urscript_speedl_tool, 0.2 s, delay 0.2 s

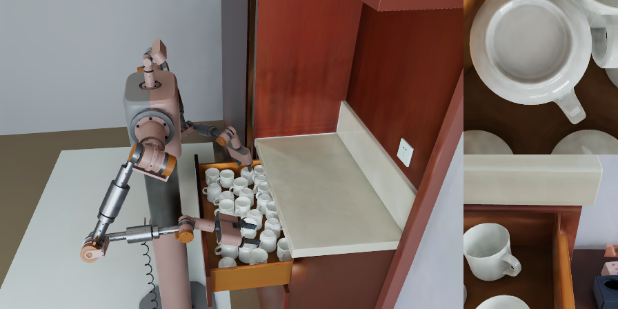R 93 1181 1164, 92 36 13, 14 -1 -99, 78. L 72 1322 1816, 25 94 24, 71 -1 -70, 72. Camera 1440, 0 56 83, 100 0 0

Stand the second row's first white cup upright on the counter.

speedl(in_tool([0.000, 0.000, 0.000, 0.00, 0.00, 0.00]), a=5) # right
rq_move(0) # right
speedl(in_tool([0.001, 0.001, 0.030, 0.00, 0.00, 0.00]), a=5) # left
rq_move(22) # left
